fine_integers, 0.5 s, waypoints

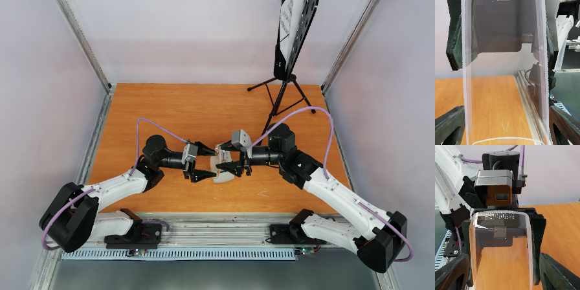R 170 -15 303, 9 97 -23, 100 -10 -1, 59. L 170 10 254, -11 -99 1, -99 11 -2, 70. Camera -172 6 942, 51 -1 -86, 0 -100 1
17033,-1459,30288,-14653,-13156,-11449,5871,16977,984,25389,11167,-12656,11472,6967

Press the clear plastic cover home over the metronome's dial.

17026,-1459,30258,-14653,-13163,-11427,4858,17137,969,25333,11265,-12606,11516,6794
